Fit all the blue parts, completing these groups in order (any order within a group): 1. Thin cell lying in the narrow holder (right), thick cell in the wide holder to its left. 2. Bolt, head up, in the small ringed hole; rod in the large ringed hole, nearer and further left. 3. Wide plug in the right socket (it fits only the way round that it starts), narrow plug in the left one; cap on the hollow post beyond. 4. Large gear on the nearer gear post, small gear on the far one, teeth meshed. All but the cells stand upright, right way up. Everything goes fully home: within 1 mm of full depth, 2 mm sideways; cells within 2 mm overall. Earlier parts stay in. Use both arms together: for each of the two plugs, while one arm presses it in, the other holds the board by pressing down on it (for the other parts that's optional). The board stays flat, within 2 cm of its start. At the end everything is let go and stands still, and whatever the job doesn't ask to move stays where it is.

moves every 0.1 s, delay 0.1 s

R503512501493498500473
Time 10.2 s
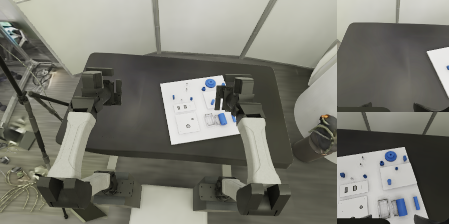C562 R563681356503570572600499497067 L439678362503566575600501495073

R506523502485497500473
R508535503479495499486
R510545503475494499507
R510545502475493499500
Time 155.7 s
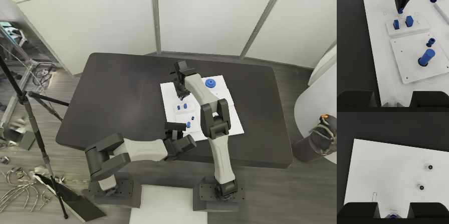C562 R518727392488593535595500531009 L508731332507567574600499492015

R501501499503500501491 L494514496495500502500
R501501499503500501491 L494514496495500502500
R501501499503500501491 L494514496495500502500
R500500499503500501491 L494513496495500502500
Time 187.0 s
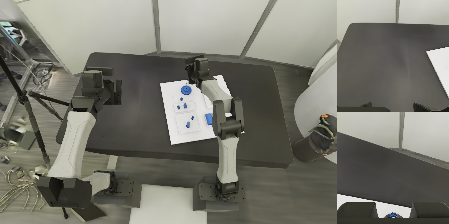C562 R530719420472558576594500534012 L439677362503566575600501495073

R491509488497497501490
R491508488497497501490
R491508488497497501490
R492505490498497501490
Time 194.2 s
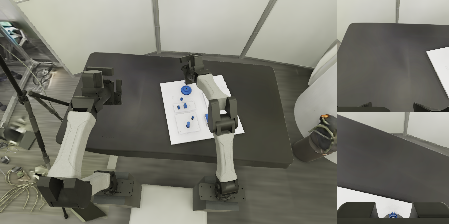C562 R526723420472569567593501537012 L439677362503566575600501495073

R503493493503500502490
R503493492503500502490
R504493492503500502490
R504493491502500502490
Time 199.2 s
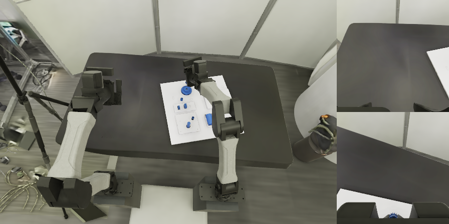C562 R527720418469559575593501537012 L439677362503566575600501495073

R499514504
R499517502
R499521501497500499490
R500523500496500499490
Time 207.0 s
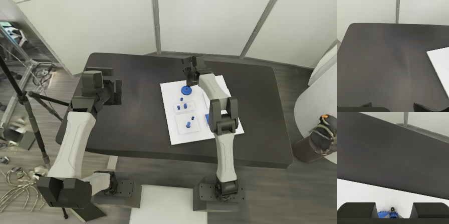C562 R529725415474577559594504535012 L439677362503566575600501495073

R495499514505498499490
R495499514505498499490
R495499514506499499490
R495499514506499499490
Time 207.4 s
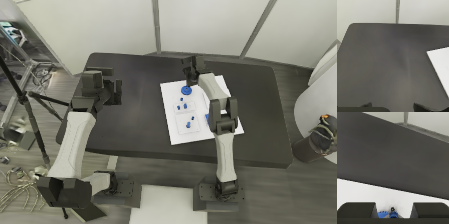C562 R529725415475577558593504535012 L439677362503566575600501495073

R495500513505499499490
R495500513505499500490
R495499514506499500490
R495500513505498500490
R495500513505499500490
R495499513505499499490
R497499509504499499490
R498498505502499500490
R498496503501500500490
R499494501500500500490
R499489502
R499484503
R497484506504499501490
R495486508506499502490
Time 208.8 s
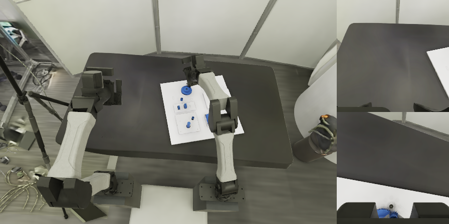C562 R530724414477579557594503534012 L439677362503566575600501495073

R495487508507498503490
R495488507508498503490
R495490503507498502490
R495489503507498502490
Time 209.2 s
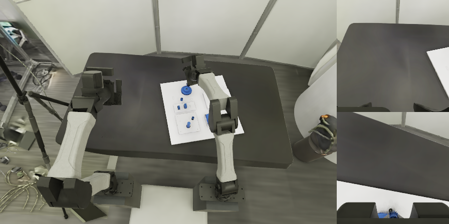C562 R529724416476576561594502534012 L439677362503566575600501495073

R495489504507498502490
R495489505507498502490
R495489505507498503490
R495489506508498503490
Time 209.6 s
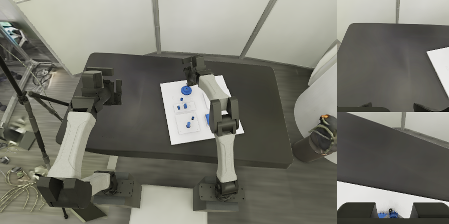C562 R529724416476574563594501534012 L439677362503566575600501495073

R495489506507498502490
R495489506506497502490
R495489506505497502490
R495489506505498502490
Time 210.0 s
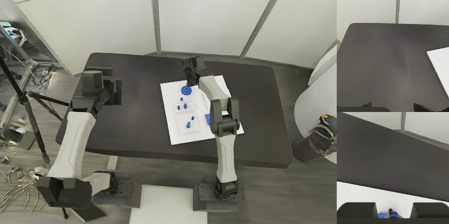C562 R529724416476573564594501535012 L439677362503566575600501495073

R494489506505498502490
R495489506505498502490
R495490506505498502490
R495490505505498502490
R494490504504498503490
R494490504504498503490
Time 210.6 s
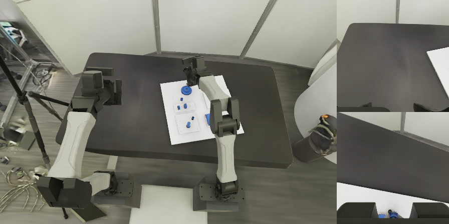C562 R530724416476572565594500534012 L439677362503566575600501495073

R494490504504498502490
R494490504504498502490
R494490504504498502490
R494490504504498502490
R494490504504498502490
R494490504504498502490
R495488502504498502490
R496485500504498502490
R495482501504498502490
R495478502503498502490
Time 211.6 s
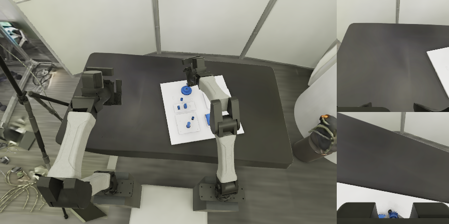C562 R530724416476572565594500535012 L439677362503566575600501495073

R495478502503498502490
R495478503504498502490
R495478503504498503490
R495478503504498503490
R495478502504498502490
R494478502503498502490
R495479503503498502490
R496479504504498502490
R498480506505500501490
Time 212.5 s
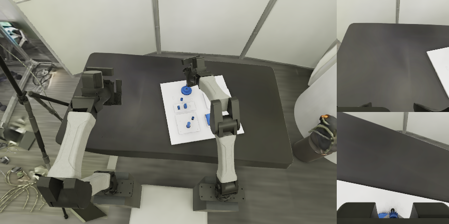C562 R528722416472571565593503537012 L439677362503566575600501495073

R500484505504500500490
R501491504
R502499502
R502504500
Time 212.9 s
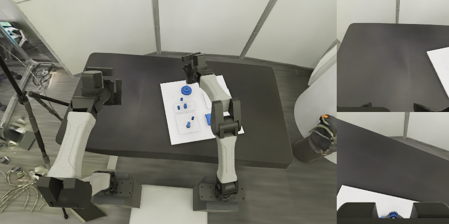C562 R528718417472569567593502537012 L439677362503566575600501495073

R502505500
R502505500
R502504500
R502504500
R502504500
R502504500
R501504500
R501504500
R501507500
R500509501
R500513500
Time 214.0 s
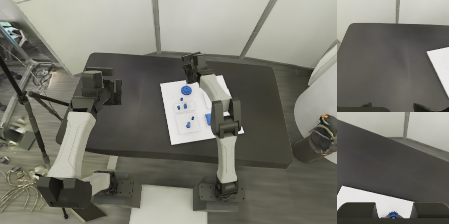C562 R528717418472568568593501537012 L439677362503566575600501495073

R500517500
R500520499
R501524498497501499490
R501525497496501499490
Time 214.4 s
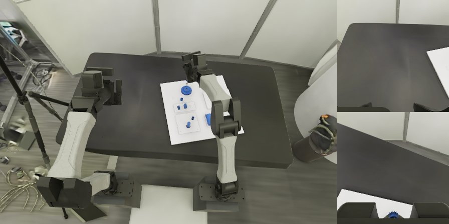C562 R527716419471565570593501537012 L439677362503566575600501495073

R501527494494500499490
R500529492493500499490
R500528492493500499490
R500529492493500499490
R500528492493500499490
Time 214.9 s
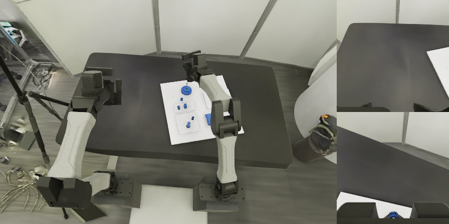C562 R527717420472565570593500537012 L439677362503566575600501495073

R500526492494500500490
R500519493495500500490
R500511495
R500503498
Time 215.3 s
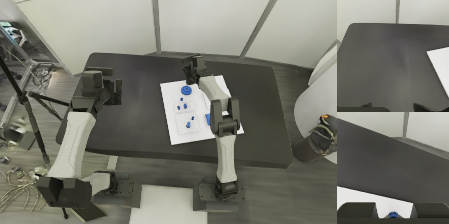C562 R528722418472569567593501537012 L439677362503566575600501495073

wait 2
R499499499
R499498500498500499490
R499496501
R498492506500500499490
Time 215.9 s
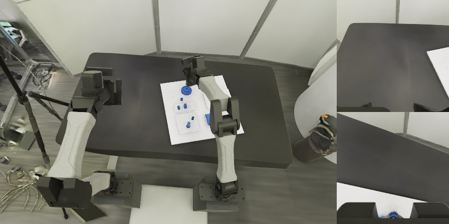C562 R528724416473572564593502537012 L439677362503566575600501495073

R497490508500500498490
R496490509499500498490
R496490509499500498490
R497489510499500498490
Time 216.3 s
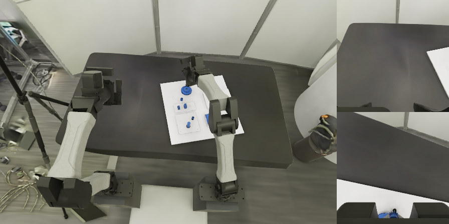C562 R528724415475577559593502536012 L439677362503566575600501495073

R498490510500500498490
R498490511501500499490
R498490510
R498490510503499500490
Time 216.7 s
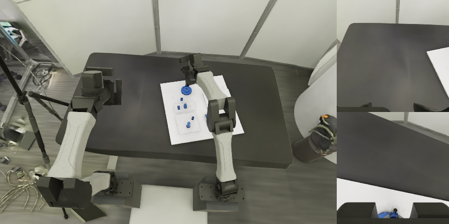C562 R527724415476579556593502536012 L439677362503566575600501495073

R498490510504499500490
R499490510504499500490
R499490509504499500490
R499491509504500500490
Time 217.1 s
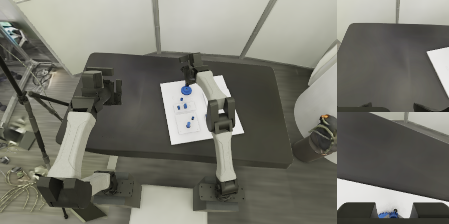C562 R527723417476578558593501537012 L439677362503566575600501495073

R500494505
R500497502
hold
hold
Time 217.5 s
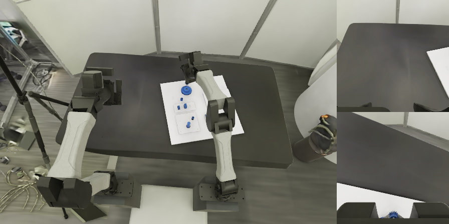C562 R527722418476577559593501537012 L439677362503566575600501495073

R500501500
R501502500
R501503499
R502505499499500499490
R502505497
R502505497
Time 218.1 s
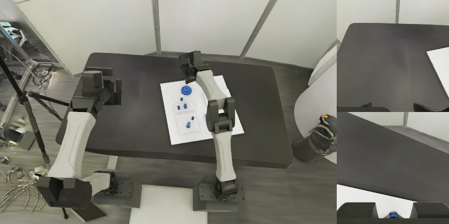C562 R527721419476577560593500537012 L439677362503566575600501495073

R502505497
R501505497
R501505497
R501505497
R501504497
R501504497
R501503497
R501503497
R501503498
R501503498
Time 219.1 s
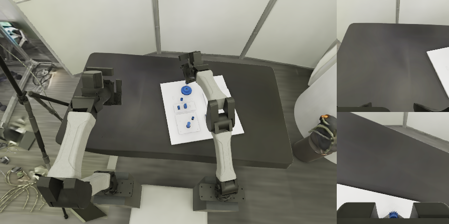C562 R527722418477577559593500537012 L439677362503566575600501495073

R501503499
R500502499
R500502499
R500502499
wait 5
R501502499
R500503500
R500502500
R500501501
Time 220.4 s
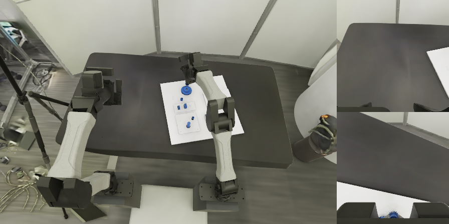C562 R527724417477578558593500537012 L439677362503566575600501495073

R500501501
R500502501
R500503500
R500504499
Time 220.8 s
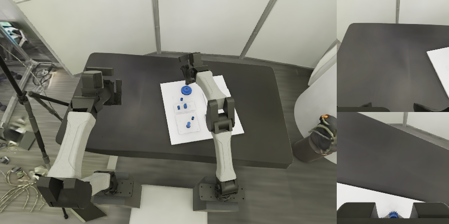C562 R527724418477577559593500537012 L439677362503566575600501495073

R501504499
R501503498
R501502498
R501501498
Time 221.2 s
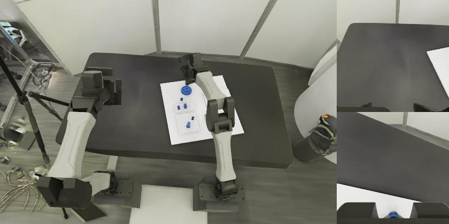C562 R527725418477577559593500537012 L439677362503566575600501495073

R501501498
R501501498
R500501498
R501501498
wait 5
R500500499
R500501500
R499501500499500500490
R499501501
R499501502498501500490
R499501503498502500490
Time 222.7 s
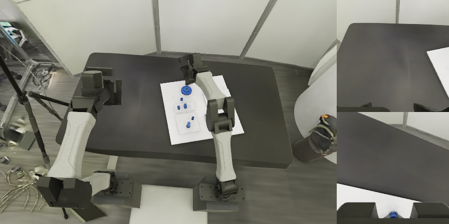C562 R527725418477577559593500537012 L439677362503566575600501495073

R499502503498503500490
R499503503498504500490
R499503503498506500490
R499504503498507500490
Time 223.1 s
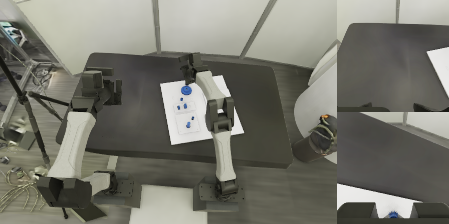C562 R527725418478578558594500535012 L439677362503566575600501495073

R499505503498507500490
R499506503498507500490
R499506503498507500490
R499507503498507500490
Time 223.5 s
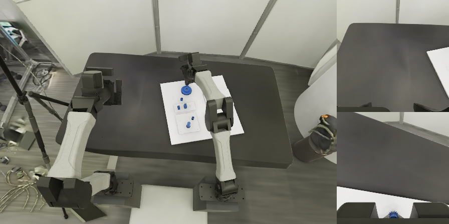C562 R527725418481579558595501530012 L439677362503566575600501495073

R499508503498507500490
R499509503498507500490
R499510502498507500490
R499510502498507500490
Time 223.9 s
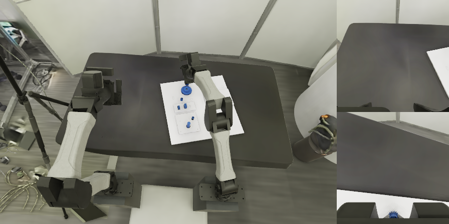C562 R527725418483579559597501526012 L439677362503566575600501495073

R499510502498507500490
R499511502498507500490
R499510502498506499490
R499510502498504499490
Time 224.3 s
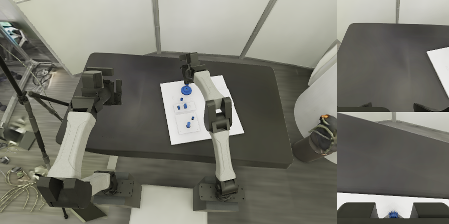C562 R527726419486580559598501521012 L439677362503566575600501495073

R499509502499503499490
R499509502
R499509502
R499508502
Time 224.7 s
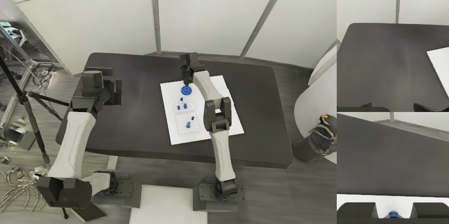C562 R527727419488580559598500520012 L439677362503566575600501495073

R499505502
R499502501
hold
hold
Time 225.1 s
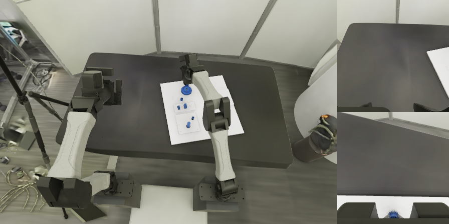C562 R527728419489580558598500518012 L439677362503566575600501495073

hold
R499500500
R499499500
R499498500500500500516
R499497501500500500516
R499497501500500500514
R497490505503500501500
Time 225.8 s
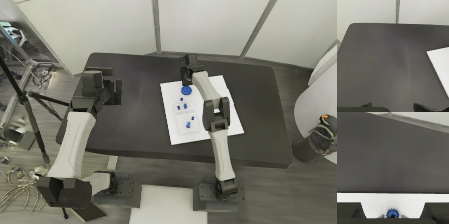C562 R528730417490582556598500518027 L439677362503566575600501495073

R497483504504499501500
R498477504505499501500
R498469504505499501500
R498460504505499501500
R498451505506499501500
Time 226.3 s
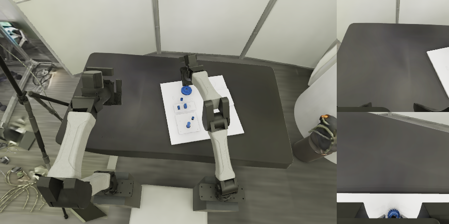C562 R528728416491584553598500517026 L439677362503566575600501495073

R498447508507499502500
R497444513511499502500
R497443515513499503500
R499452509510499502500
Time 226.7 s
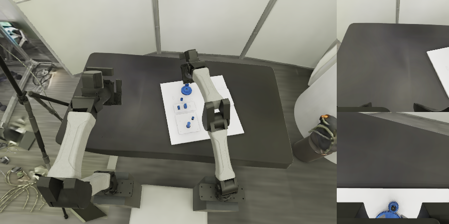C562 R528722415491584553598500517026 L439677362503566575600501495073

R500453506509499502500
R501453506510499502500
R502455504511499502500
R503454502511500502500
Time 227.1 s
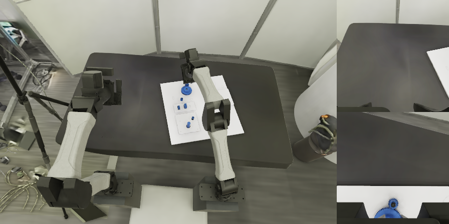C562 R528722413492586551598499517026 L439677362503566575600501495073

R505451500511500503500
R506444501514502503500
R506439500517504503500
R511435490517505502500
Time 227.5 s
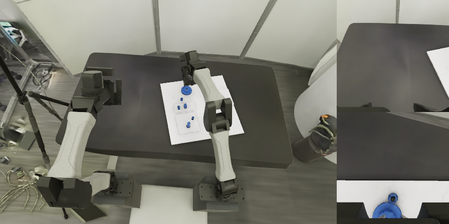C562 R530721410492585553599499516026 L439677362503566575600501495073

R516434480515505502500
R515438482513503502500
R518440482514503503500
R522443479514504503500
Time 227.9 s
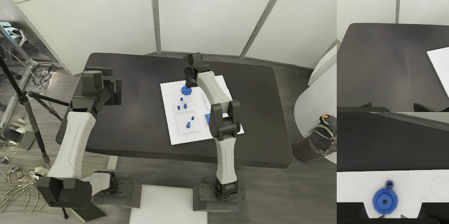C562 R532714403493583556599498514026 L439677362503566575600501495073

R526445472513505502500
R527443473514505502540
R526442473514505502540
R525444472514505502533
